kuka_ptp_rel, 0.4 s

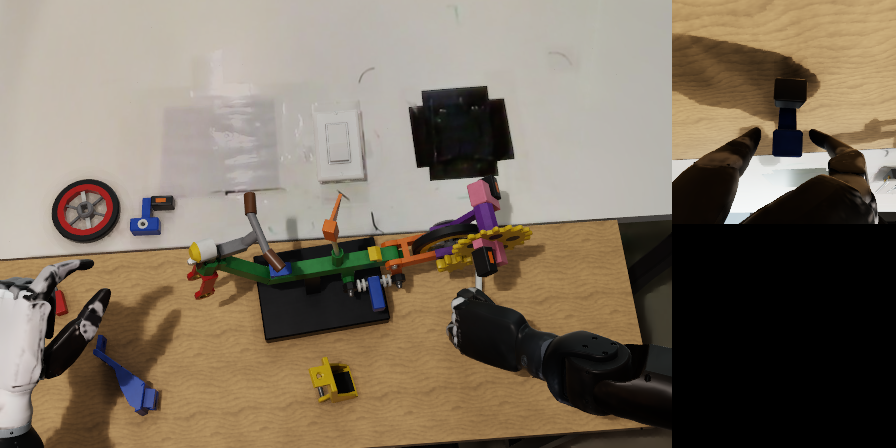R joints -51 -61 76 -26 -77 -6 17, 384 -204 42, 53 -13 -84, 23 97 -1, 37, tips 15 84 170, 14 136 190, 6 91 124, -8 97 116, -31 110 118. L joints -13 38 6 -33 20 9 -5, 413 229 303, 61 -76 -24, 58 22 79, 29, tips -12 96 163, -12 148 170, -3 110 116, 11 112 111, 35 114 109. Camera 139 15 1118, 35 -4 -94, -12 -99 0

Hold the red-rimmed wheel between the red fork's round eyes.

R: PTP_REL {A1 -0.04, A2 -0.81, A3 -0.18, A4 -2.16, A5 0.24, A6 0.66, A7 1.44}
R: GRIP(44.1)
R: SET_index({index_x 0.1, index_y 0.9, index_z 0.1})
L: GRIP(35.8)
